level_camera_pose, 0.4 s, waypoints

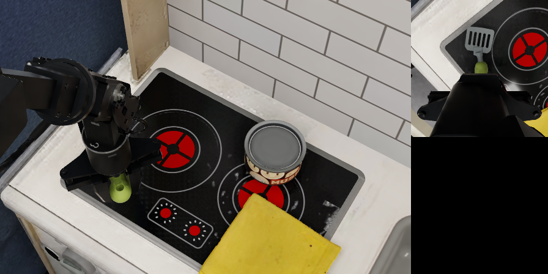R -93 605 324, 0 100 2, 93 -1 36, 22. Camera 635, 0 84 53, 100 0 0
R477651331500600502593499536022

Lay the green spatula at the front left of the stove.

R477655330500600500593500536014
